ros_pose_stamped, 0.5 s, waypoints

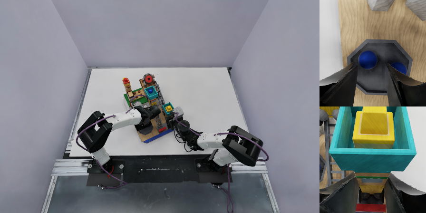R 264 -61 94, 88 44 -21, 45 -89 1, 31. L 239 110 32, 42 24 -87, 48 -88 -1, 42. Camera -173 14 950, 51 -2 -86, -1 -100 1
right_pose: {position: {x: 0.2643, y: -0.0614, z: 0.0944}, orientation: {x: -0.756, y: -0.181, z: -0.612, w: 0.141}}
right_gripper: {position: 0.0314}
left_pose: {position: {x: 0.2387, y: 0.1102, z: 0.0316}, orientation: {x: -0.938, y: -0.240, z: -0.242, w: 0.067}}
left_gripper: {position: 0.0419}

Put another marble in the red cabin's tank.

right_pose: {position: {x: 0.2643, y: -0.0614, z: 0.0946}, orientation: {x: -0.757, y: -0.181, z: -0.612, w: 0.141}}
right_gripper: {position: 0.0170}
left_pose: {position: {x: 0.2410, y: 0.1138, z: 0.0305}, orientation: {x: -0.938, y: -0.237, z: -0.241, w: 0.073}}
left_gripper: {position: 0.0421}
